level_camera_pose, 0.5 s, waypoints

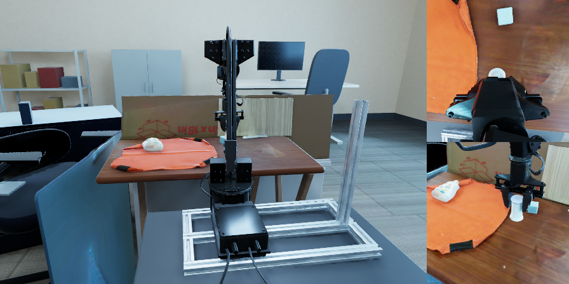R 53 235 907, 0 100 0, 97 0 25, 28. Camera 316, 0 30 95, 100 -1 0
R513559477500600500597500525028

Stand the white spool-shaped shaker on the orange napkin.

R496560474500600500595500532000
